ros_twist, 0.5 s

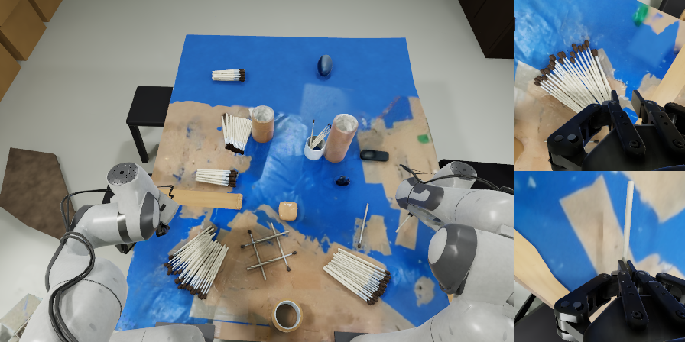R 488 -511 66, 2 -3 -100, 68 73 -1, 6. L 353 368 208, 0 -1 -100, 93 36 0, 25. Camera 43 51 1140, 49 3 -87, 5 -100 0

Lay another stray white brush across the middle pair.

right_twist: {linear: {x: -0.002, y: -0.001, z: -0.004}, angular: {x: -0.01, y: 0.00, z: 0.00}}
right_gripper: {position: 0.000}
left_twist: {linear: {x: 0.000, y: 0.000, z: 0.000}, angular: {x: 0.00, y: 0.00, z: 0.00}}
left_gripper: {position: 0.024}
